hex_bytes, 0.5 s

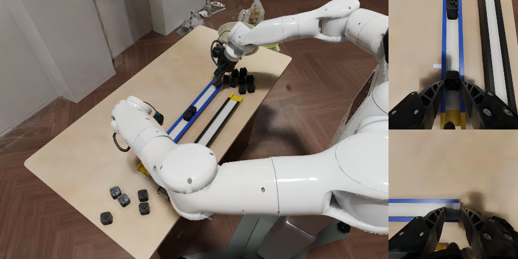R 103 759 897, -31 93 20, 54 0 84, 33. L -133 753 514, 17 95 26, 84 -1 -54, 31. Camera 799, 0 78 62, 100 0 0

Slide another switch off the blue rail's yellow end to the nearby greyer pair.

8088017FC800800800C7B4D47FC700800800800FFF
